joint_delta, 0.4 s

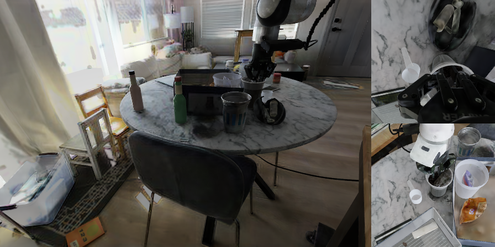R joints -7 15 -10 -127 5 143 11, 525 -163 100, 0 1 -100, 54 84 1, 22. Camera 275 576 338, 58 -65 -49, -76 -65 -5

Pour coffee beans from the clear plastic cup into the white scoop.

R499511501503501509499501
